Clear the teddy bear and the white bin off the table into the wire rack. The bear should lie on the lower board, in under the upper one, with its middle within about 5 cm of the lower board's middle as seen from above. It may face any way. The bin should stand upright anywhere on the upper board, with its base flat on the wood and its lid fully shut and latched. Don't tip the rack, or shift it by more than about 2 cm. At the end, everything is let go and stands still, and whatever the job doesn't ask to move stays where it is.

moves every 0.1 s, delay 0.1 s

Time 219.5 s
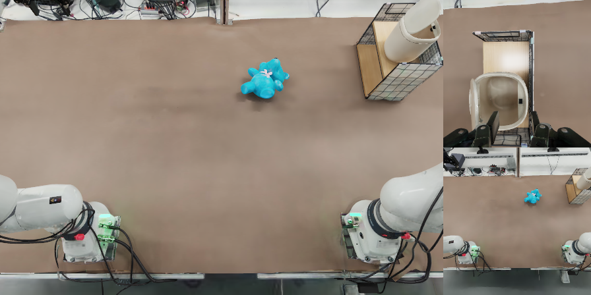C569 R687656446501600506600498500042e652607330

R433495494494502501500
R446504492494502500500
R460511490495503499500
R483525488496503498500
R500538486496503498500
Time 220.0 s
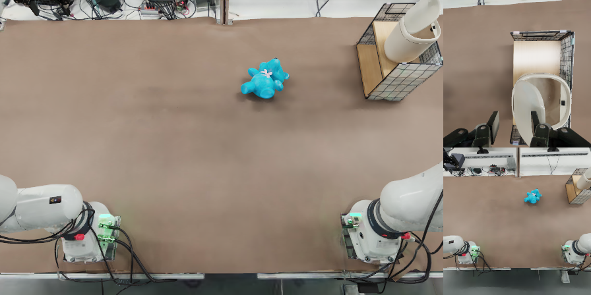C569 R666659448498600502600501501042e647607330

R521541486498503498500
R535539485498503498500
R544534485499502497500
R547532485
R540533487
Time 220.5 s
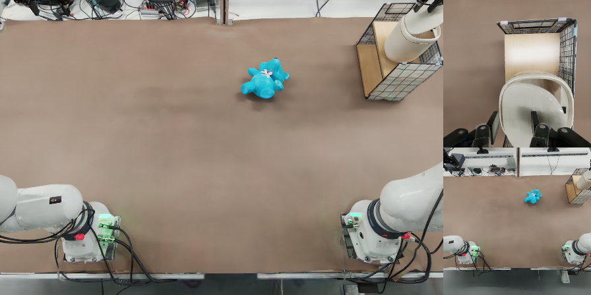C569 R676674447499600501600501499042e648607330

R532534489
R520531492
R511528493
R506526493
R505525493
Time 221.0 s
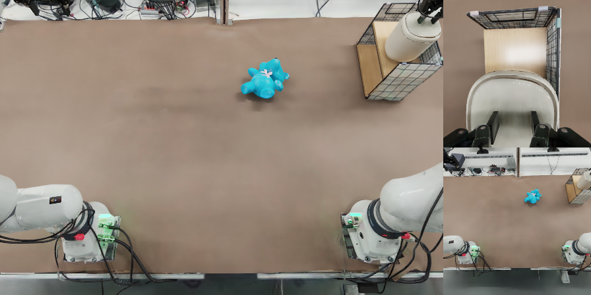C569 R683684446499600501600501498042e651607330

R504524493
R505528493
R505528493
R505528493
R505520493
R505512493
R505492492
R505471492
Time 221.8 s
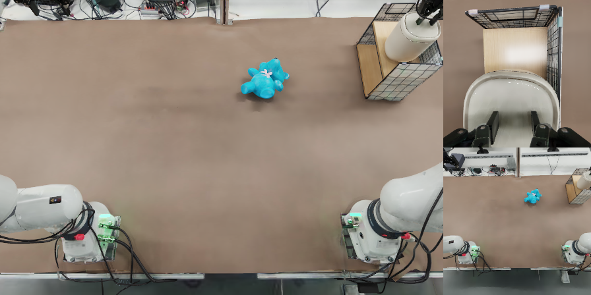C569 R683684446499600501600501498042e650607330

R501449484
R498429475
R495426469
R493431465
R495450469
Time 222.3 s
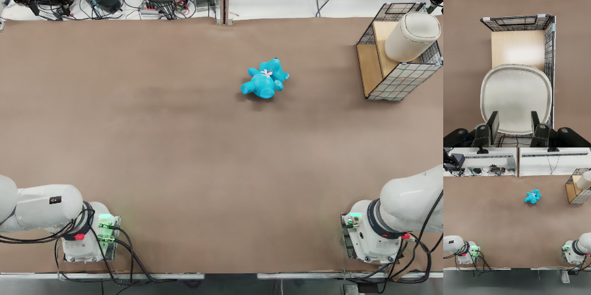C569 R681664442499600502600501499042e650604327

R496468474497501498500
R499484482497501498500
R500494487497501498500
R501498489497501498500
R501498489497501498500
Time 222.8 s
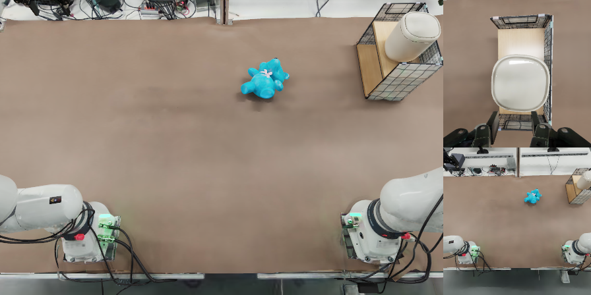C569 R680657438499600502600501499042e649602323

R501498489497501498500
R501498489497501498500
R501498489497501498500
R502497491498501498500
R502497493
R501497495
R501497495
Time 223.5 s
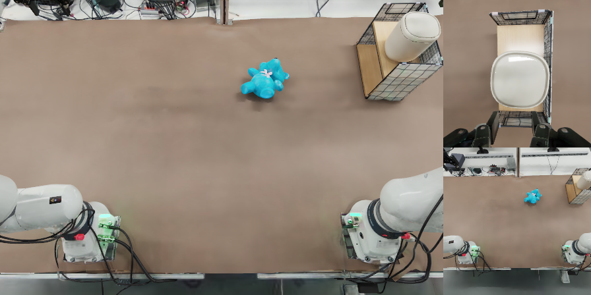C569 R680657436499600500600501499042e649601322

R501498495
R501498495
R501498495
R501498495
R501498495
R500498496
R500499497
R499501497
R500502498
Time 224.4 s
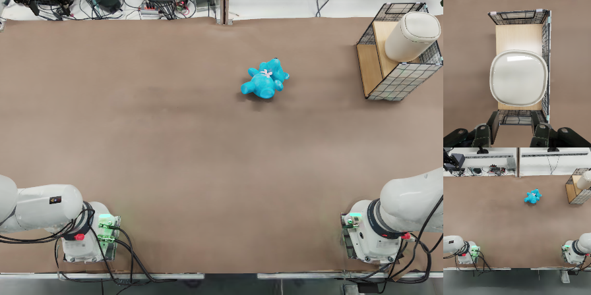C569 R681655436500600500600500499042e648601322

R500502498
R500502498
R500502499
R500502499
R500502499
R492502499500500500540
R484502499500500500540
R463502499500500500540
R444501500500500500533
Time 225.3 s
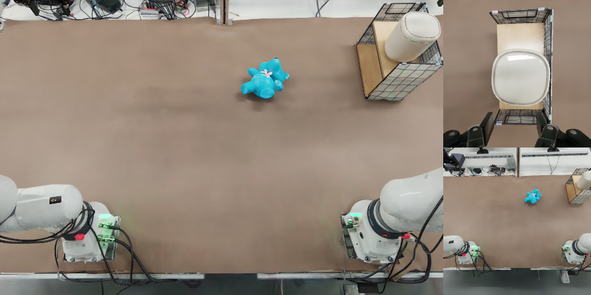C569 R678656436500600500600500499062e647601321

R424500500500500500520
R412500501501500499507
R407501501
R407503502502502499500
R410508503502507500500
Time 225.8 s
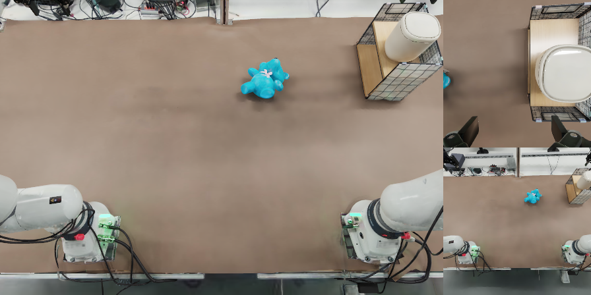C569 R644655435501600498600499498088e640598318

R414513504502511500500
R422520505502518500500
R428525505502524500500
R438531506502531500500
R446536507502535500500
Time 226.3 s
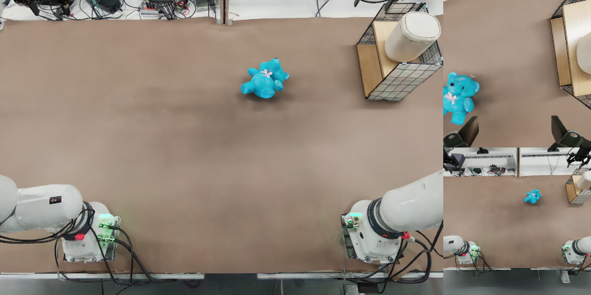C569 R613661434501600498596499474088e633598317

R452540509502539500500
R455542510502540500500
R455543511502541500500
R455544511502541500500
R454543512502541500500
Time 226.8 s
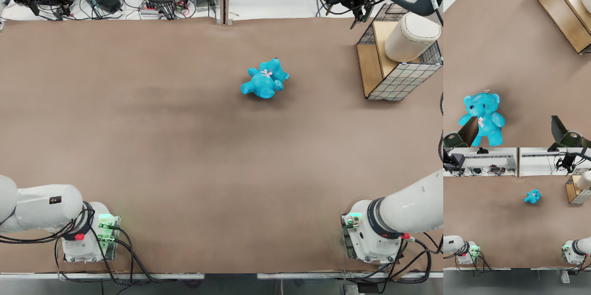C569 R595675433501600498570498429088e628599318

R454543512502542501500
R454543512502542501500
R455543512502542501500
R455543512501542500500
R455543513501542500500
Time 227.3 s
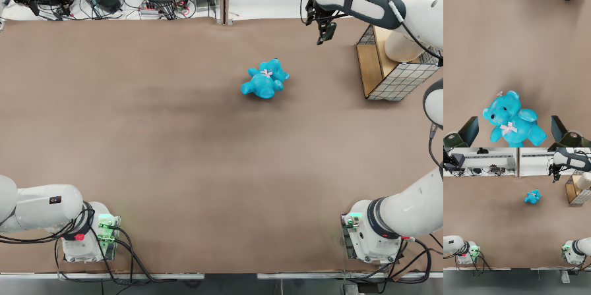C569 R578689433501600498522498402088e622602322

R454543514502542500500
R453542516502541500500
R457546517502537501500
R461551518502533501500
R471554518502524501500
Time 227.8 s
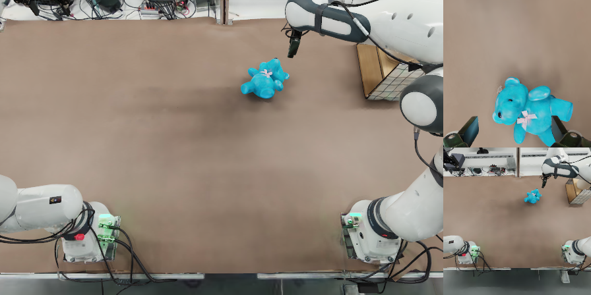C569 R564703431501600498475498403088e615607326

R479556518501516502500
R486545517501509502500
R491535516501505502500
R493520514501503502500
R493510513501502503500
